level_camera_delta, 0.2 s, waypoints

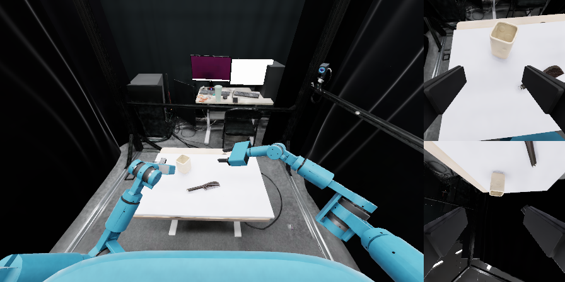R 61 559 595, -79 48 38, -38 10 -92, 72. L -252 620 549, 7 76 65, 99 1 -13, 72. Base. Camera 834, 0 61 79, 100 0 0

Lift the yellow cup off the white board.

R500500500500500500500 L500500500 B510498500
